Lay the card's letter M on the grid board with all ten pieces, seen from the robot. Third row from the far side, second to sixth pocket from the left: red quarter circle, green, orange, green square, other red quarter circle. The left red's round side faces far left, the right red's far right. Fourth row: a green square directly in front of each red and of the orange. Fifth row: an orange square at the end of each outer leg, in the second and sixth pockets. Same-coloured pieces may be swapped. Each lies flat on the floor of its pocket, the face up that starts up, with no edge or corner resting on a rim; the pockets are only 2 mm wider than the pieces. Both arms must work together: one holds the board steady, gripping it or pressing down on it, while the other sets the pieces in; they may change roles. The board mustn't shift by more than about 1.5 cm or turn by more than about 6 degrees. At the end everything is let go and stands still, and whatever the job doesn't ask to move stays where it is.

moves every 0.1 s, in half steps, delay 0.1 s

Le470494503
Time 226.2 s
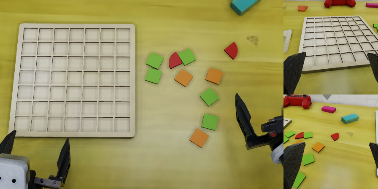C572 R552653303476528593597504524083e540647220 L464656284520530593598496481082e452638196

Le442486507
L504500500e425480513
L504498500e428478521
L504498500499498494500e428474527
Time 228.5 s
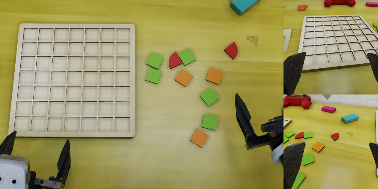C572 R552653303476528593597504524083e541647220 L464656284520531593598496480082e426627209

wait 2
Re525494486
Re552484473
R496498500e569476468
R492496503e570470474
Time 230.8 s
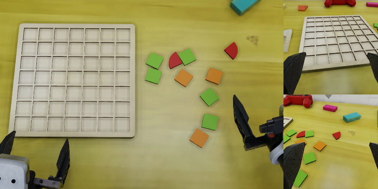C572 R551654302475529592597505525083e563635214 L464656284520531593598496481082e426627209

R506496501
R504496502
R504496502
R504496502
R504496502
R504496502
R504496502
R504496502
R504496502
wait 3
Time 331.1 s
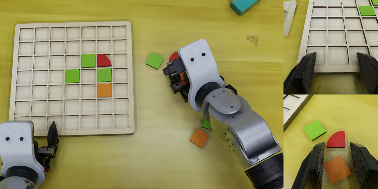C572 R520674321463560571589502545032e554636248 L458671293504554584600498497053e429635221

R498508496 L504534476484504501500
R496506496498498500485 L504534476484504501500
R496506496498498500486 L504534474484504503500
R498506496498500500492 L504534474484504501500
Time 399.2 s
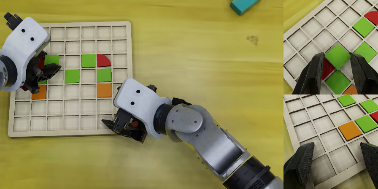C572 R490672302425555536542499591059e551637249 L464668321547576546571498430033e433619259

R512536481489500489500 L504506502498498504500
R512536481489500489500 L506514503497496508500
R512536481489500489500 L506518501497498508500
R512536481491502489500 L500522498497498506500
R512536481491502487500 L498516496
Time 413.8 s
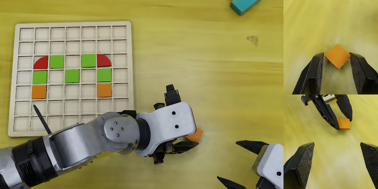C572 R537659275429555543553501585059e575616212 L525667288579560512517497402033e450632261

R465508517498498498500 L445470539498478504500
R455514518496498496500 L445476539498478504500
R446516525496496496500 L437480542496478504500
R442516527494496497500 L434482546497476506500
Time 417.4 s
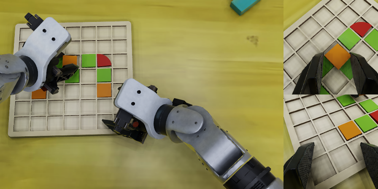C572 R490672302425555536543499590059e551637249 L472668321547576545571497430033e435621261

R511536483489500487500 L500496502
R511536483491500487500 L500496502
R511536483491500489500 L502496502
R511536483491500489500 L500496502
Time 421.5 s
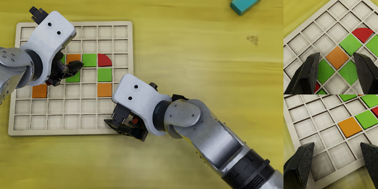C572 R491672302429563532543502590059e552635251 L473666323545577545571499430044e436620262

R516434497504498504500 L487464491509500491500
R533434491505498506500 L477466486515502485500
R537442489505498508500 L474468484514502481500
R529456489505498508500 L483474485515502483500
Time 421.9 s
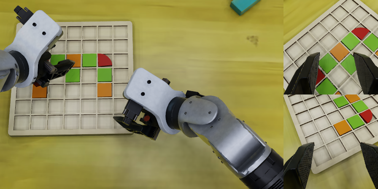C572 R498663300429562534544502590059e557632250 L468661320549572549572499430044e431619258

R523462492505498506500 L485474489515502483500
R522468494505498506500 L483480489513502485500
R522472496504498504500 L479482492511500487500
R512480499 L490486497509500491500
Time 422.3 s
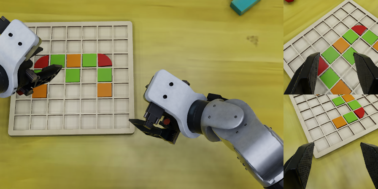C572 R503659298428560534544503590059e562630247 L464658318555564553571497430044e427619252

R506480499504498504500 L490490497507500491500
R506484499 L488492495507500491500
R508484501 L481492494507500491500
R504486502 L486492495505498493500
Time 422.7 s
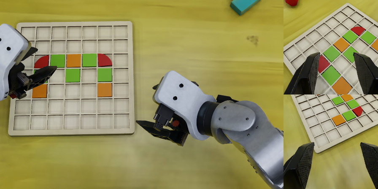C572 R506658297427559534544503590059e564630245 L462657317558560555571497429044e425619249

R500488502 L486492495506498495500
R498490502 L485496493
R496490504 L488496495
R496492504 L492496497
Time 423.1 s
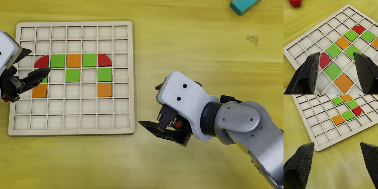C572 R506657297427559534544503590059e565629245 L461656316558558557571497430044e424619247

R496492504 L494498499
R496492504 L496500498
R496492504 L496502498
R496492504 L496502498
R496492504 L496502498
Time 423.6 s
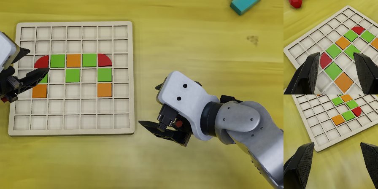C572 R506657297427559534544503590059e565629245 L460656316559557557571497429044e424619247

R498494502 L496502498
L496502498
L494502499
L494502499
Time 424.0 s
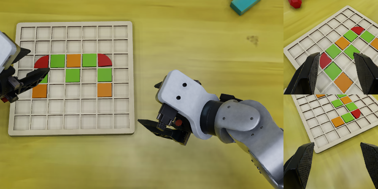C572 R506656298426558534543502590059e565629245 L460656316559557557571497429044e423619247

L494502501
L494504501
L494504499
L494502501
L494504501
L494504501
L494504501
L496504498
L494502499
L496502500
hold
L496502500
hold
L496502500
L496502500
L496502500
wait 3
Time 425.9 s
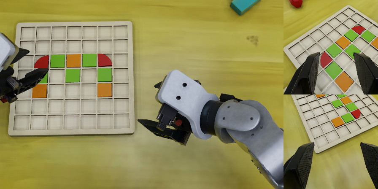C572 R506656298426558534543502590059e565629245 L460656316559557557571497430044e423619247

hold
hold
hold
hold
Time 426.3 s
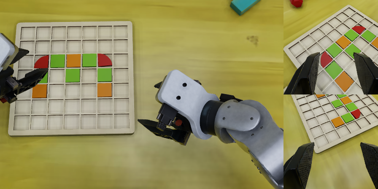C572 R506656298426558534543502590059e565629245 L460656316559557557571497430044e423619247

hold
hold
hold
hold
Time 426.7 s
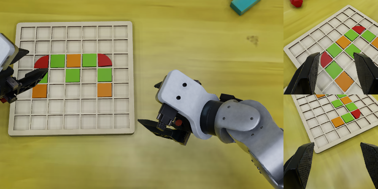C572 R506656298426558534543502590059e565629245 L460656316559557557571497430044e423619247

done
